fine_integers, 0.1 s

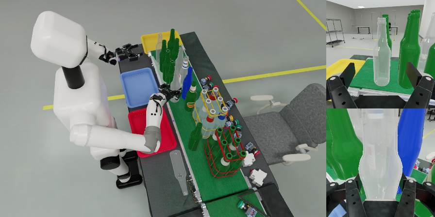R 496 129 189, 70 63 -33, 67 -74 0, 65. L 333 472 230, 98 20 0, 20 -98 0, 88. Camera 227 -661 1215, 13 53 -84, 97 -23 0
49645,12882,18921,-21160,-8080,-15085,6493,33310,47187,23030,-21199,-2073,-21088,8829

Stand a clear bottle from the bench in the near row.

49480,12807,18429,-21294,-8112,-14918,7976,33307,47177,23020,-21202,-2063,-21079,8840
